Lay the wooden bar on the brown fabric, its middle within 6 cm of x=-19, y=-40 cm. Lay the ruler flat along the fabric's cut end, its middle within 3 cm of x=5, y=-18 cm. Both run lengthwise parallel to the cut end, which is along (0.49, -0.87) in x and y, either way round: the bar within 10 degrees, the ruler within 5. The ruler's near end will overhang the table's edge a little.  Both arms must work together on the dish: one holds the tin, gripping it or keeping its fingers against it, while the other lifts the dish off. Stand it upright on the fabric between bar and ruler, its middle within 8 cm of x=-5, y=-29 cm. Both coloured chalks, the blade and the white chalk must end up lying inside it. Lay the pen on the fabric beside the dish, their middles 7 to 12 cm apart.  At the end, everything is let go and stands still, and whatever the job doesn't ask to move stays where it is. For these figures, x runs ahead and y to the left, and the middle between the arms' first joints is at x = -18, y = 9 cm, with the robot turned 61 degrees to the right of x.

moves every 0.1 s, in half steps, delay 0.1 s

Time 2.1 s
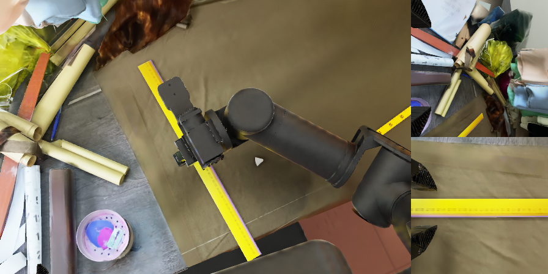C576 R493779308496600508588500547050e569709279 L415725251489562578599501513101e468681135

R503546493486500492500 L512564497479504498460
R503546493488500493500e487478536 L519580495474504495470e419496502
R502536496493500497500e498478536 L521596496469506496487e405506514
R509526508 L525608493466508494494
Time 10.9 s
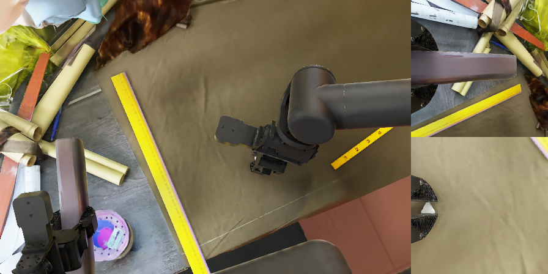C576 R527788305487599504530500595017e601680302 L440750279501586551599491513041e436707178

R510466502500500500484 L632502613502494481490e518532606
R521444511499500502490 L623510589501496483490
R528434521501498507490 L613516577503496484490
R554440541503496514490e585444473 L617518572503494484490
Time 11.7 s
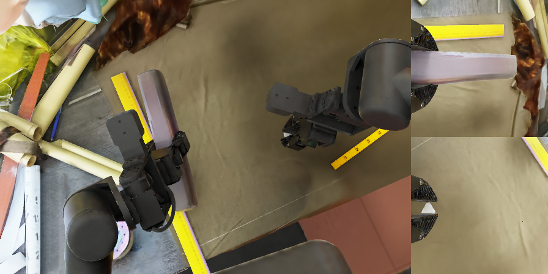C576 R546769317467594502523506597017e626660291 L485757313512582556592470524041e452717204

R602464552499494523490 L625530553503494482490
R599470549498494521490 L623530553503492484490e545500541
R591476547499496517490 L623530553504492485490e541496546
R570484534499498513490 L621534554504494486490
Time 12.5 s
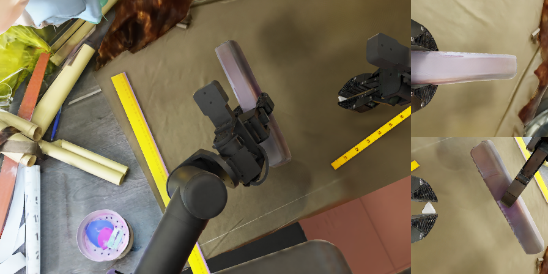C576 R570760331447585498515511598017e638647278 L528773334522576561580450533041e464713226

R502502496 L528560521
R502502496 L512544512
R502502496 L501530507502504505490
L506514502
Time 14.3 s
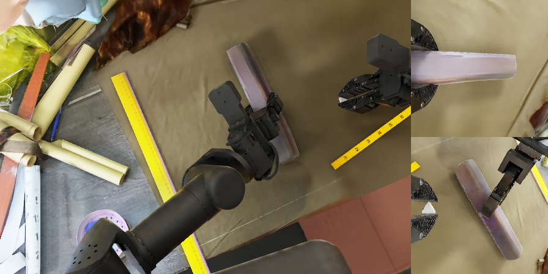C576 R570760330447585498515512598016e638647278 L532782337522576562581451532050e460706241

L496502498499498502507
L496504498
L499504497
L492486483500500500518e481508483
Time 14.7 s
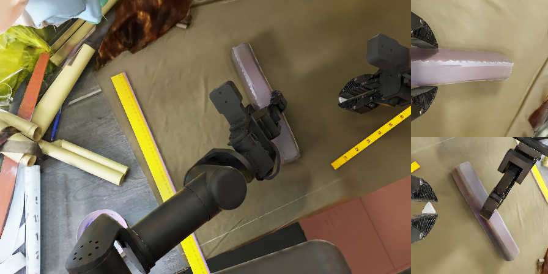C576 R570760330447585498515512598016e638647278 L532782337521576562581451532056e458706241

L487468468500500500518e466512472
R479498489 L482456455498500499514
R457496477 L481446448500502500506
R423490461 L457450438507506505500
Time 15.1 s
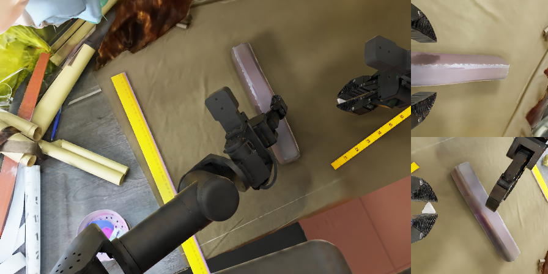C576 R567760328448585498516512598016e638648279 L528773330520576562582452531073e449707235

R400486453 L437456428511508509500
R381482443 L419466415513512514500
R378482439 L416464412515514515500
R374480438 L408470411515514515500e401472412
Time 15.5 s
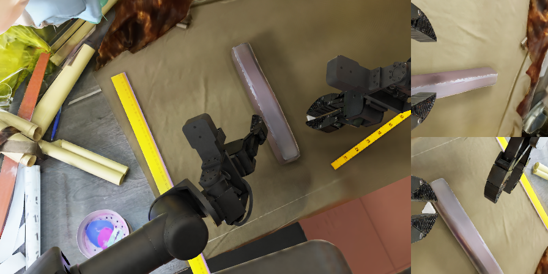C576 R547758317448585498516512598016e635651283 L511764316518570570589458519074e431704223

R374480438 L409470409515514515500e408464404
R376480438 L409476407513512514500
R377482437 L412476406513512514500
R378482439e433574545 L411484403513512514531
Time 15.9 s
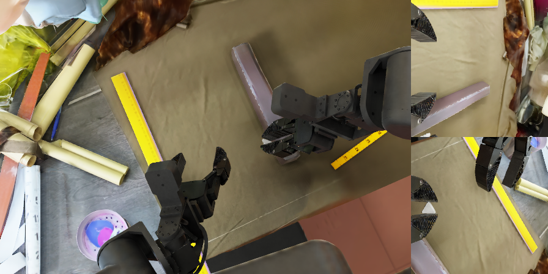C576 R523756305448585498517512598016e626661291 L491757299516561577595469505074e413694205

R376482438e422582541 L410488401512512514531
R375482436 L409496398512512514525
R380486436 L408498400512510514510e464412402
R383488439 L408504395510508513500e476412414
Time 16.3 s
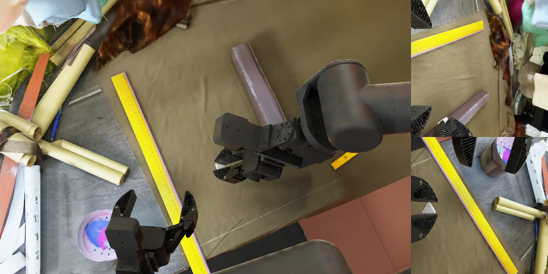C576 R499754292448585498516512598016e608676299 L472753281517553583598482491105e401677187

R380490440 L405502396511508511500
R380492440e373570502 L402510397510508513500
R381496438e371564491 L401514397511508515500
R380500436 L412544406510506513500
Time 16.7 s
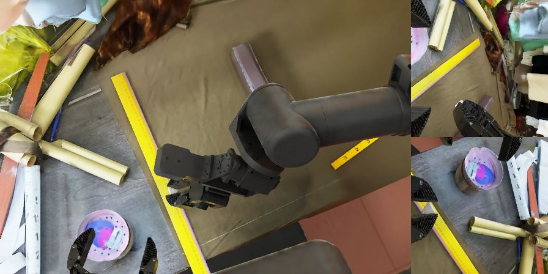C576 R475752280447585498515512598016e584688301 L454752263520544587598495481105e399666176

R381502436 L421576414507504509500
R391504438 L455602442
R399504446 L479612467
R423502461 L494588484
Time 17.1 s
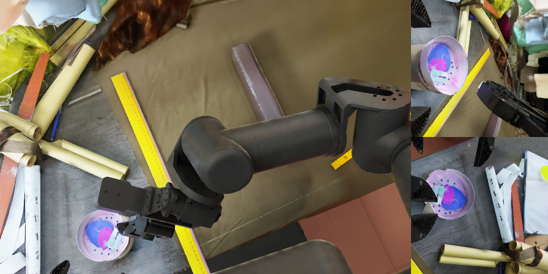C576 R453753268447585497515512598016e562695297 L444770251520542588597501477105e401671175

R442500473 L493566486e533556494
R472500490 L493532491e520528489
R489500500 L493510495
R498500506 L494498499
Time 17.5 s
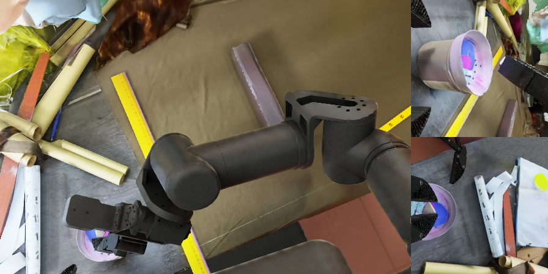C576 R446754264447585497515512598016e553696294 L444778250520543588597501477105e406680175

R498498504 L496498500
R498496504
R498496504
hold
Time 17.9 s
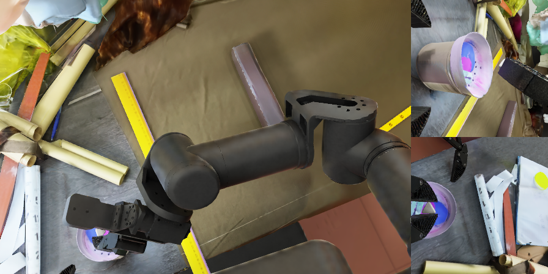C576 R446754264447585497515512598016e553696294 L443778250520543588598500478105e406680175

hold
hold
hold
R490516498 L502512516
R482532497 L504524530
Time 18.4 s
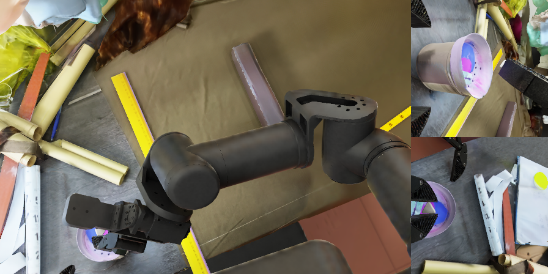C576 R445754265447585498515512598016e552696294 L443779250520543588598499479105e406681175

R487550494 L508526547
R498558495 L510522554
R504552495 L508514551
R504540495 L506510542
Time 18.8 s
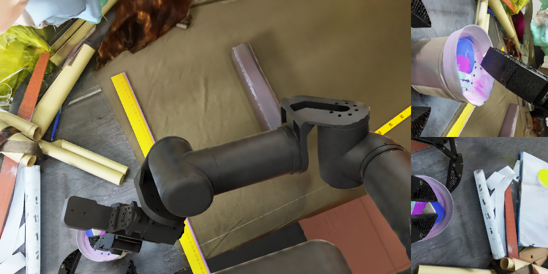C576 R443763264447585498515512598016e551697292 L446784260520543588598499479105e408686178

R502522496 L501506522502500501460
R502510494 L501502509502502501460
R500504496 L500500500500502500460
R502504496e498494506 L500500500500500500460
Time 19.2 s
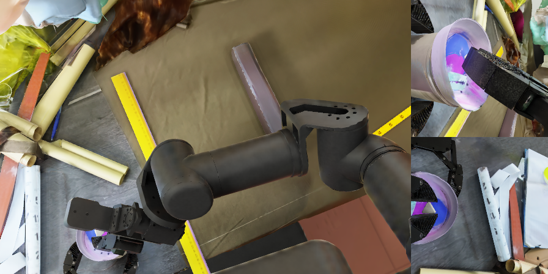C576 R443766264447585498515512598016e551697291 L446784263520542588598499478094e409688180

R502504496e498494506 L500500500500500500460
R502504501 L498500499500500500460
hold
hold
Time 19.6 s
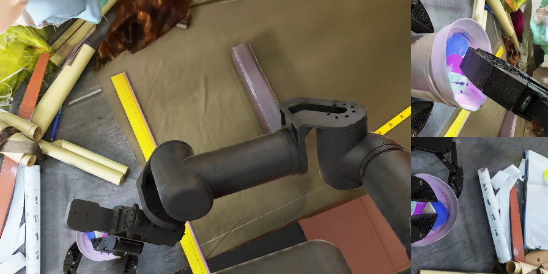C576 R443766264447585498515512598016e551697292 L446784263520542588598499478094e409688180

hold
hold
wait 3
R501500503503498499514
R502500501503498499512
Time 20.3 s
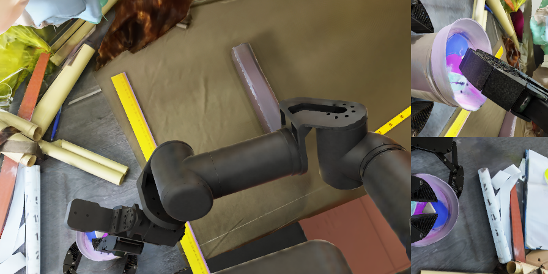C576 R443766264447585498515511598017e551697292 L446784263520542589598499478094e409688180

R500498500500500500510
hold
R499480497
R499462497
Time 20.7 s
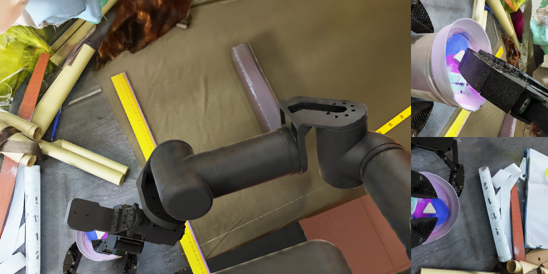C576 R443766264448585498515511598027e551696293 L446784263520542589598499478094e409688180

R501448509
R501444522
R507464544
R511484561
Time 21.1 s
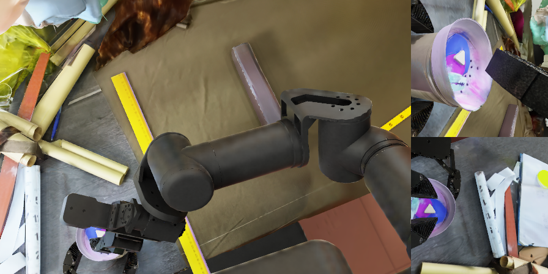C576 R444756267447585497514512598027e552694295 L446784263520542589598499478094e409688180

R516510559
R512524549
R509536525
R504538511
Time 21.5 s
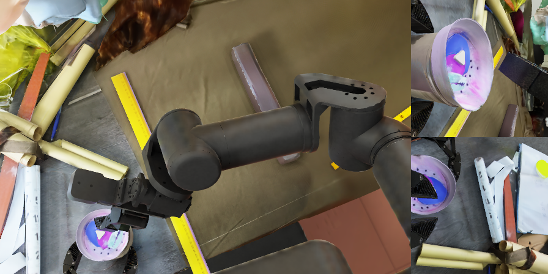C576 R446760276447585498514511598027e555692298 L446784263520542589598499478094e409688180

R503538499
R503540497
R502524496500500500472
R502510494500500500472
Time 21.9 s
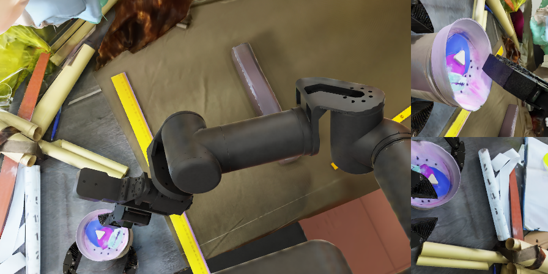C576 R446767277447585498515511598019e556693297 L446784263520542589598499478094e409688180

R500502496500500500481
R503502499e498492506
R503492499e499490508
R504484502
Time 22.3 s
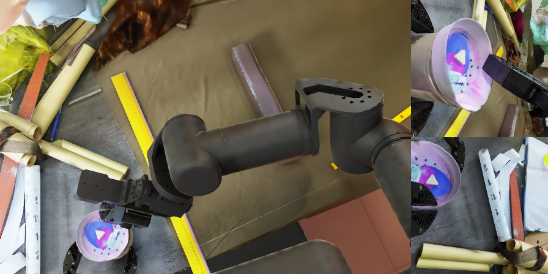C576 R446766276447585498515511598004e556693298 L446784263520542588598499478094e409688180

R500470500
R499460502
R497456503
R496458505
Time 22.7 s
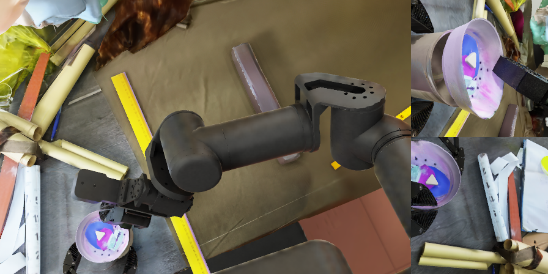C576 R447760276448585498515511598004e555691299 L446784263520542588598499478094e409688180

R497474503
R497488503
hold
hold
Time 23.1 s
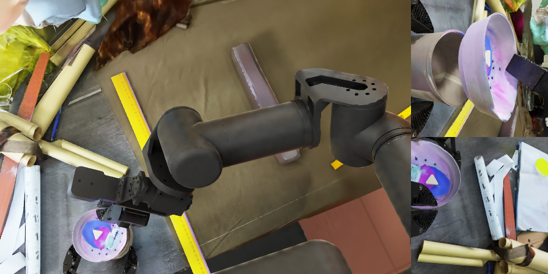C576 R446757276447585498515511598004e556690300 L446784263520542588598499478094e409688180

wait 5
R517500516 L500500500500500500514
R534498532 L500500500500500500512
R558498562 L500500500500500500510
R573494575 L500500500500500500506
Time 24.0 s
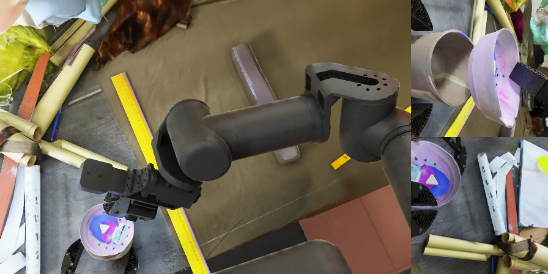C576 R453757281447585497514512598004e563688303 L446784263520542588598499478103e409687179

R587500592 L498490484
R591506593 L494480467
R594518595 L495460461
R593526592 L497444466
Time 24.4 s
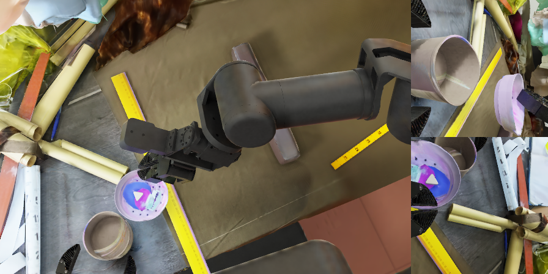C576 R471758300447585498514511598004e581683306 L444780258520542589598500478105e406682178

R593538588e578484490 L497414486497500501500
R593544588e569488486 L500394500497500503500
R592550585 L487410551489498515500
R594554586 L473442589478498525500
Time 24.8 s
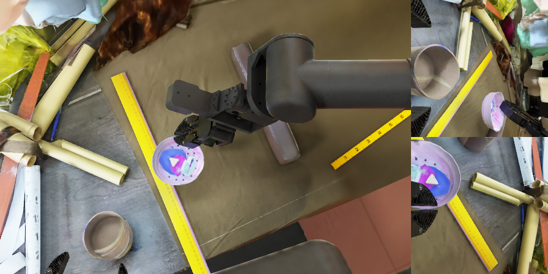C576 R488765318446584498514511598004e595678305 L441765258516549586598505479105e399667176

R584556573 L465462618476496531500
R575556565 L463482623475496533500
R550554541 L465488627477498534500
R537554526 L464486630477498534500
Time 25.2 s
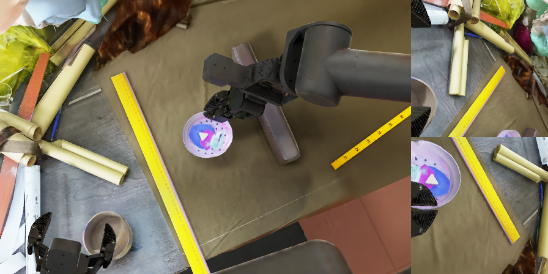C576 R502775331447585499515510598004e601677303 L432763280498569573595524480105e397665183

R515542506 L463486632477498534500e518592590
R507532499 L460488633476498535500e533602616
R500516496 L455494626474494535500
R502508496e499512493 L455494626474494535500
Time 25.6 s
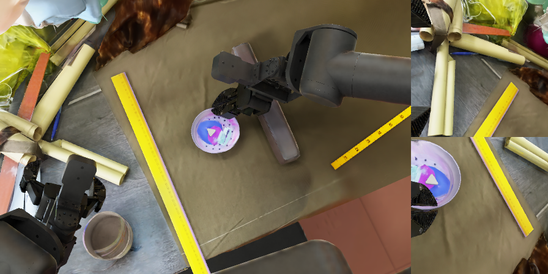C576 R505781333447585499515511598004e601679303 L423764303478579557587543474105e402679205

R499504497e499510493 L451502620477494534500
R498502495 L451514610477496529500
R498502495 L448530586478496525500
R500502496 L448534571482496523500
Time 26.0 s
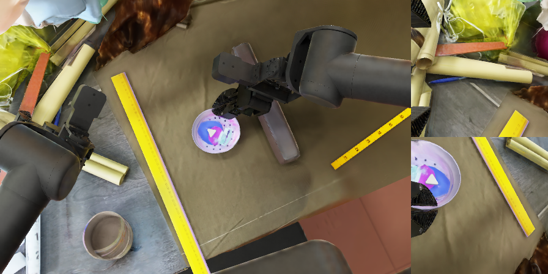C576 R505781333447585499515511598004e601680302 L413767325459581543577556469105e414685233

R499502497 L456534547486498518500
L465524537490498513500
L481512518495498507500
L497502507
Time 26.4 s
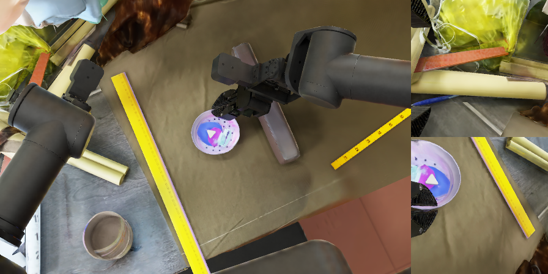C576 R504782332447585498515511598004e601680302 L406772333451580535572560465105e422683246

hold
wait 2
R500500500500500500518 L493516512500506500500
R500500500500500500518 L483532525500510500500
R500500500500500500515 L473542521499506502500
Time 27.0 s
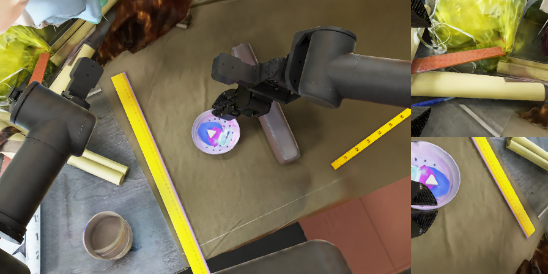C576 R504782332447585498515511598015e601680302 L405776335453580537571560463105e424683248

R500500500500500500506 L473548517
R500480500 L481538509
R501460498 L487528501
R500440504 L503514503500510500500
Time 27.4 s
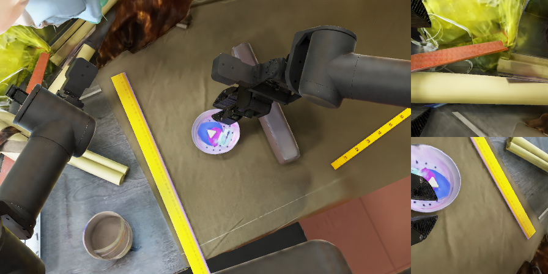C576 R505779331448585498515512598021e602678302 L400783338452579538571560463105e427684250

R501434507 L518506503498518499500
R524430506 L528504501498522499500
R543430505 L530504500498524499500
R576438504 L530504500498524499500
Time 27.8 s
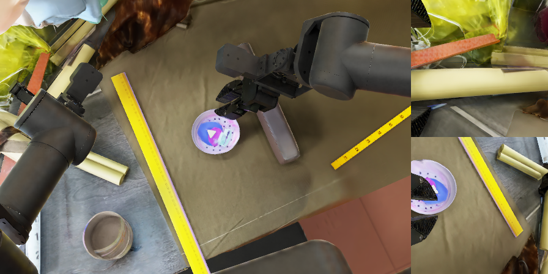C576 R509766331447585498515512598021e610671301 L404783340458579544564561453105e424683249

R596442500 L529504497498524499500
R609444499 L529504497499522497500
R607444500 L524506495498522499500
R598448500e567446446 L518488493497512497460
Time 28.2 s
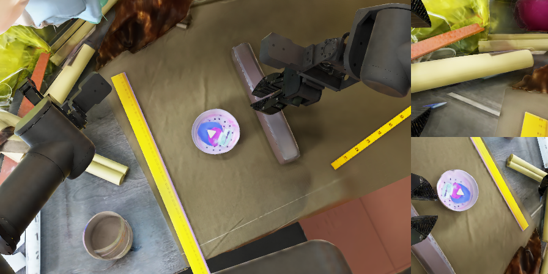C576 R530755330447585497514512598021e624660293 L409783340465579550556561443105e419681246

R591452500 L514472488496504494460
R569466497 L519464482491502481460e465476481
R553476499 L527466472485502470460e460470476
R525486498 L523478473483502464462
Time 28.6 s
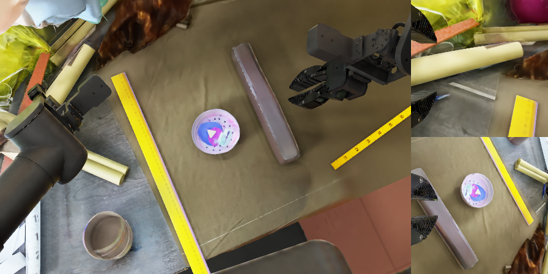C576 R544747330447585498515511598021e633651285 L414778335478587544562548438060e414677243

R511494500 L526492474482502462472
L519500476483502464484
L514502473482502466495
L507502479485500474500
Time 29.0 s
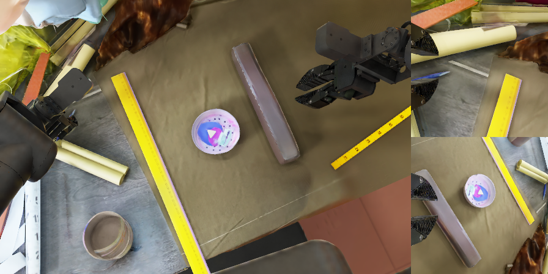C576 R546747330447585498515511598021e634650284 L420778329504595532570520431033e410673240

L504502486488500482500
L503502493493500491500
hold
hold
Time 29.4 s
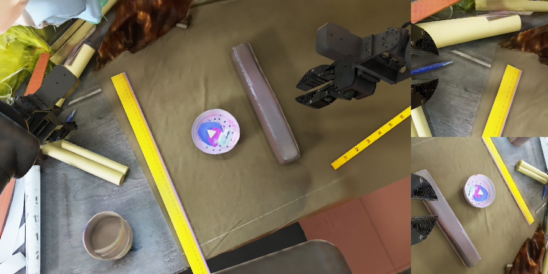C576 R546747330447585498515511598021e635650284 L420778327512596527571511431033e410672241

hold
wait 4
L499506502503490503484
L500514504505482504484
L507526503505474504488
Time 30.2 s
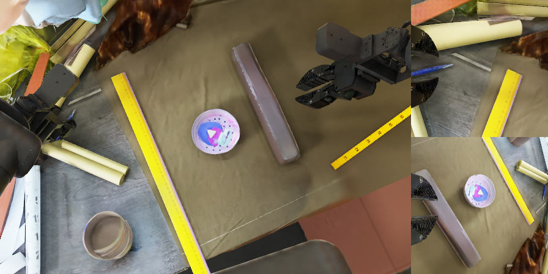C576 R546747330447585498515511598021e635650284 L420779328508595529576513436022e411674241

L505532504506466507500
L506532502504470506500
L505528504503478503500
L500524504501490503500
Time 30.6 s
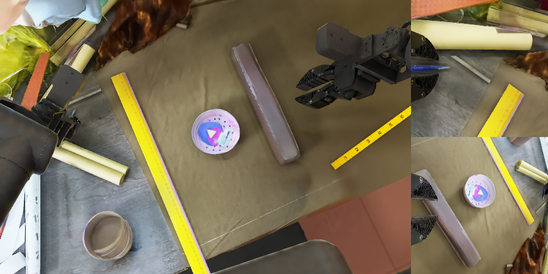C576 R546747330447585498515511598021e635650284 L420785330497594534586519453018e414679242

L499522502
L499512502500500500483
L498506499500500500483
L496502498500500500489
